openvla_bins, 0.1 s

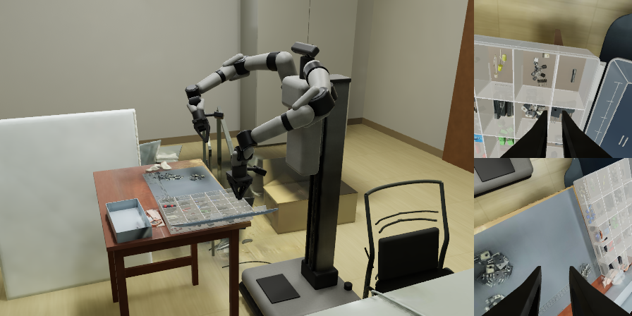R -140 -82 2043, 28 94 -18, -7 -17 -98, 24. L 8 147 1738, -1 93 36, 47 33 -82, 13. Camera 823, 0 -94 -34

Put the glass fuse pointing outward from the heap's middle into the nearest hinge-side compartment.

128 128 128 128 128 128 69 120 126 132 129 119 124 35
